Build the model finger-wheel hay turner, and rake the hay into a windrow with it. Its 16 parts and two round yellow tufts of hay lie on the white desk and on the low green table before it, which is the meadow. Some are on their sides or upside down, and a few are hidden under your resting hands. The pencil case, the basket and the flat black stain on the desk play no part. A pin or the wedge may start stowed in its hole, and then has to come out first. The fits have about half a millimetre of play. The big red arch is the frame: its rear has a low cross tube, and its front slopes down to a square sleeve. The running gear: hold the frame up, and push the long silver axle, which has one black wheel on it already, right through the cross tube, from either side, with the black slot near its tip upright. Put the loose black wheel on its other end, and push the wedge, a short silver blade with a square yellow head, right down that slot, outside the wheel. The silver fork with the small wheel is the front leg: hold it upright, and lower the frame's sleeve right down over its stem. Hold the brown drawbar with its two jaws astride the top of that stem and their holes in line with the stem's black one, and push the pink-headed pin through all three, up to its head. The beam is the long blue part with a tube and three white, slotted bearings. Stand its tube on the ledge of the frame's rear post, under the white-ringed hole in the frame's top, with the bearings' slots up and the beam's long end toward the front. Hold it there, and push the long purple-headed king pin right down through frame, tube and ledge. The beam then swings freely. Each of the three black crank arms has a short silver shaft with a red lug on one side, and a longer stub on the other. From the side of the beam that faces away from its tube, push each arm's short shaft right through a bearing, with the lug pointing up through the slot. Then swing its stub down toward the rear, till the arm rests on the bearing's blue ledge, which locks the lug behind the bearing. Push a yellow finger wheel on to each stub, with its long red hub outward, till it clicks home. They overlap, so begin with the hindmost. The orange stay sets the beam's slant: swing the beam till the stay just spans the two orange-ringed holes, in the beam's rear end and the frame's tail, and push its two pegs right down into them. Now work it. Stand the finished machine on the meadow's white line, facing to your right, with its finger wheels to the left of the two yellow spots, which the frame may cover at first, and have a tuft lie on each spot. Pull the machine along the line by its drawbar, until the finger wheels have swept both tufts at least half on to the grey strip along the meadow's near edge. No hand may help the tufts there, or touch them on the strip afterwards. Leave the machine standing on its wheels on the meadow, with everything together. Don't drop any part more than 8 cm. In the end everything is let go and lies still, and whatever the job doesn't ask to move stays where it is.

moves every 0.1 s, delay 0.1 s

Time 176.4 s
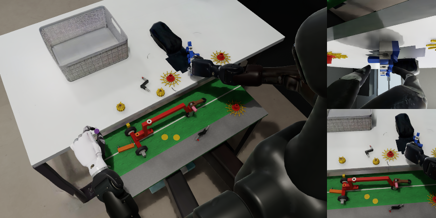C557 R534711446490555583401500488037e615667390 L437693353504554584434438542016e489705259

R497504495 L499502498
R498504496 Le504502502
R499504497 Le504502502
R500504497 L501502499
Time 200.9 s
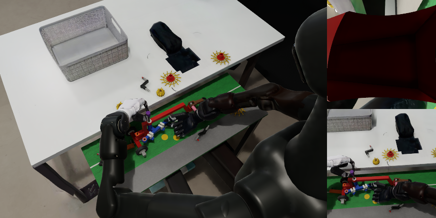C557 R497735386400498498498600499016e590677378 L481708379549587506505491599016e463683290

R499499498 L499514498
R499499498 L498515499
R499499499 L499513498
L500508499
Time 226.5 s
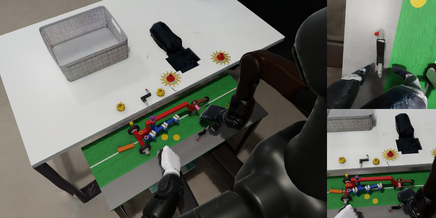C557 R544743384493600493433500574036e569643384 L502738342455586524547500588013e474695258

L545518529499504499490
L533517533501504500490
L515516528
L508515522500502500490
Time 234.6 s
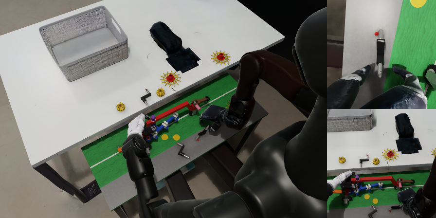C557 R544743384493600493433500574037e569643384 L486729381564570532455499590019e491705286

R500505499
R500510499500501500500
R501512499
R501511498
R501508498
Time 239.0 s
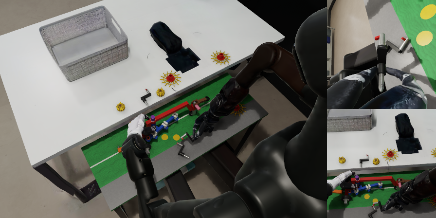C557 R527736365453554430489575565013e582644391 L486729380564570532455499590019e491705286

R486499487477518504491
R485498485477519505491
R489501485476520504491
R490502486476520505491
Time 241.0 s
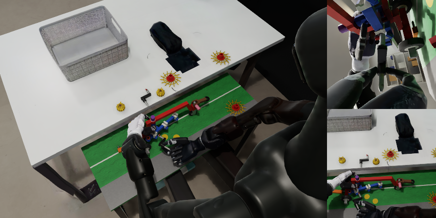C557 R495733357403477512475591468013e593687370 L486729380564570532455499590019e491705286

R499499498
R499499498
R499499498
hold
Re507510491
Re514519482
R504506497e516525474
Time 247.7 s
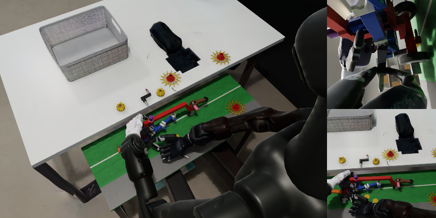C557 R484733361402484511482596478013e586689362 L484729380563570533454499589020e490705285

R497505501516500489491 L504500500
R497505502517501489491 L504500500
R497505502516501490491 L504500500
R497505502516501490491 L504500500
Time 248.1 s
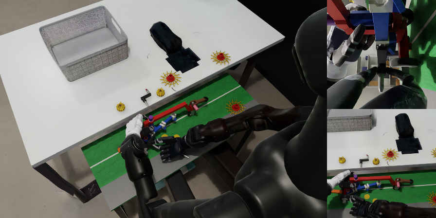C557 R483735360400497509497600501013e582687363 L484729380563570533454499589020e490705285

R498506502516500489491 L504500500
R498506502516500489491 L504500500
R498503502509500494491 L504501500
R498500501503501498491e497502495 L504501500
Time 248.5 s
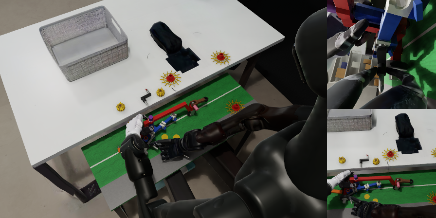C557 R483738361401509510511597522013e577685362 L484729380563570533454499589020e490705285

R499500502e501503497 L505500500
L505500500
L504500500
L505501500
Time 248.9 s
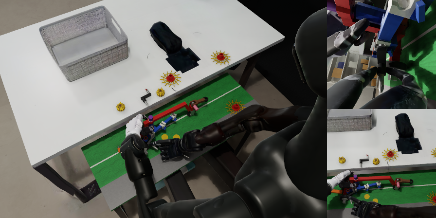C557 R483738361401511510513596523013e577685361 L483729380563570533454499589020e490705285

L505501501
L504500500
L505500500
L505500500
L504500500
L505500500
L505500500
R500500502500500500518 L504501500
R500500502500500500518 L504501500
R500500502500500500510 L505500500
R500500501500500500505 L495501499
L491501498
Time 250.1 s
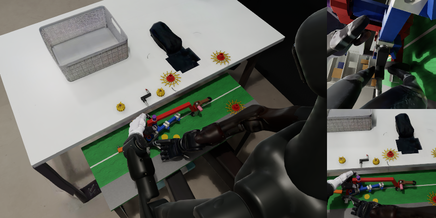C557 R483738361401511510513596523020e577685361 L487729381565569532457500590020e491706286

L492500499
L494500499
L496500500
L496500500
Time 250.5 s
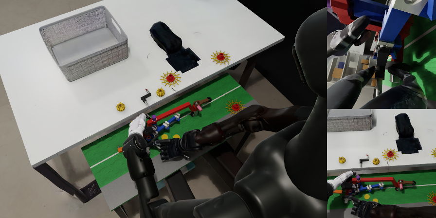C557 R483738361401511510513596523021e577685361 L487729381565569532456499590020e491706286

L498500500
hold
hold
hold
R506502495
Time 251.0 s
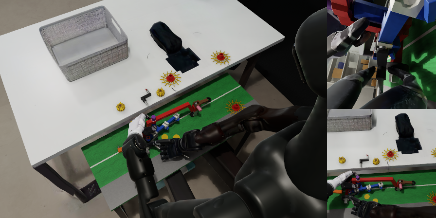C557 R483738361401511510513596523021e577685361 L486729381565569532456499590020e491706286

R511504491
R515506488
R518508489e520518491
R522501485494504500500e527522489
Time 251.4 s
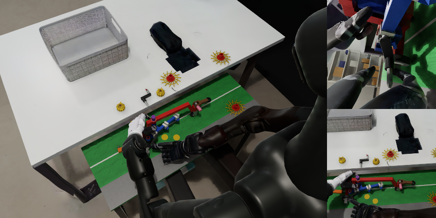C557 R485737357401509509511596524021e580687360 L486729381565569532456499590020e491706286

R529498479487508499500
R536493476481512500500
R538487476476515501500e540527478
R539491478473515500500e541529469
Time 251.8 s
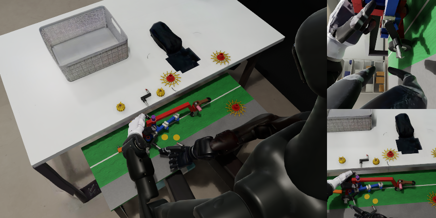C557 R494732351403511520512599505021e590695356 L486729381564569532456499590020e491706286

R538498477472515500500
R535502479472514500500
R532502484472514501500
R530504488472514502505e529518455
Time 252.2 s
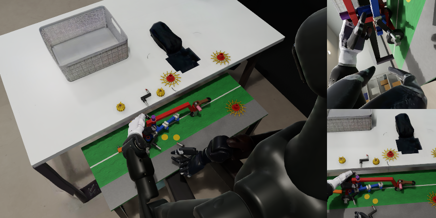C557 R506728345408518534507594467021e602703345 L486729381564569532456499590020e491706286

R528507488472514502505e526514455
R525508487471514502500
R522507489471513503500
R519508496473514503500
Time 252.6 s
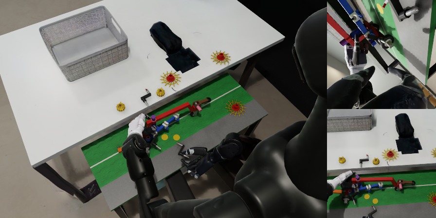C557 R516729343414529542493574434022e611708332 L486729381564569532456499590020e491706286

R517509499474514503500
R514511501473513503500
R511512503473513503500
R506517508473513504500
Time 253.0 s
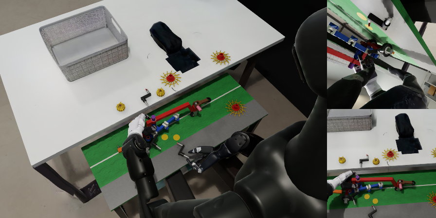C557 R522731346421543545472540413023e615709323 L486729381564569532456499590020e491706286

R502520510474513506500
R494527516477513507500
R488532520479512507500
R483528516486507504500
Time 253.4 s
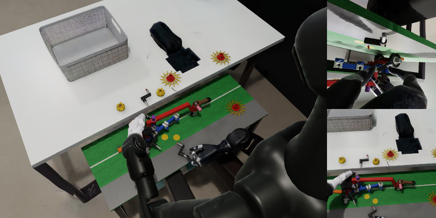C557 R522740352425549544455510411023e613709320 L486729381564569532456499590020e491706286

R478519513493502502500
R483506506497500502500
R491499504e489498502
R496498500
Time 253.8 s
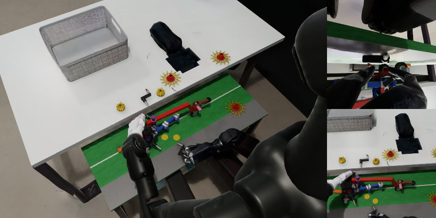C557 R517747357425551543450500413023e606708324 L486729381564569532456499590020e491706286

R497499497
R498499497
R500500497
hold
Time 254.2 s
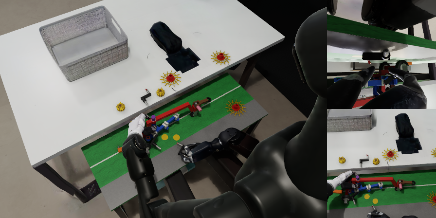C557 R516746357425550543450499413023e605708323 L486729381564569532456499590020e491706286

hold
hold
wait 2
R508503495
R515505491
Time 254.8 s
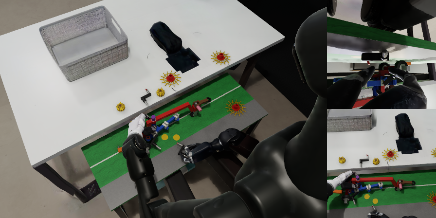C557 R517746356425551542450499413023e605708323 L486729381564569532456499590020e491706286

R517507490
R509510496
R501511501
R496509504
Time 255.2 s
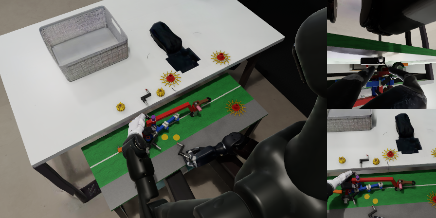C557 R520748353425551542451498413023e608709320 L486729381564569532456499590020e491706286

R495505505
R494503506
R494503506
R493502506
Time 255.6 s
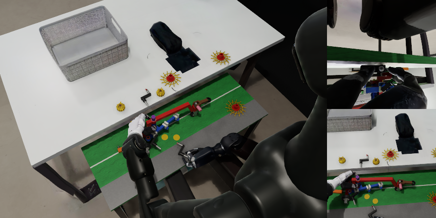C557 R519752354425551542451499413023e606709322 L486729381564569532456499590020e491706286

R492502506e488498503
R495501505e490498501
R496500502500500500475
R498500501500500500475
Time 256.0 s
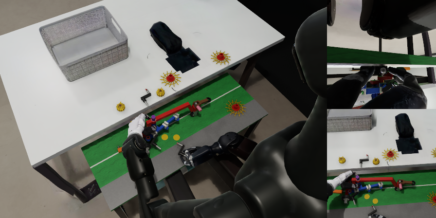C557 R517752355425550542451499413018e604708323 L486729381564569532456499590020e491706286

R499500502500500500491
R500500501500500500491
R500500501500500500491
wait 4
R501492501
R500485500
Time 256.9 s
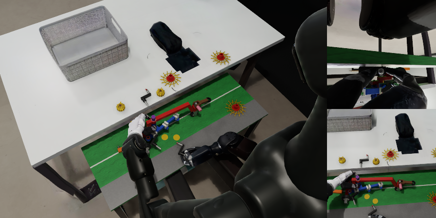C557 R517752355425551542451499413013e603708323 L486729381564569532456499590020e491706286

R500481500
R501481499
R501488499
R500496498
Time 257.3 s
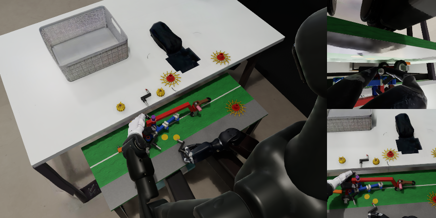C557 R517745356425550542451499413013e604708322 L486729381564569532456499590020e491706286

R500500498
hold
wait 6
R497495502507498494491
R494490504515495489491
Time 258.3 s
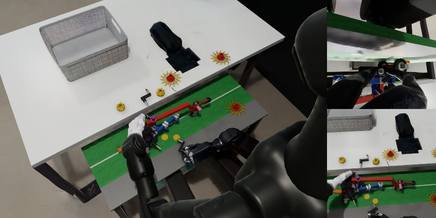C557 R517746355426553542453504412013e604708322 L486729381564569532456499590020e491706286

R492482510522494489491
R493479515526494489491
R494481516528494489491e500498520
R496484517528494490491e495498512
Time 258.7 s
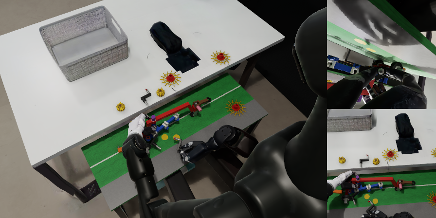C557 R514741357431551551464536414013e603708324 L486729381564569532456499590020e491706286

R499487517529494490491
R496488511528494491491
R494489505527493491491
R495490506526493491491
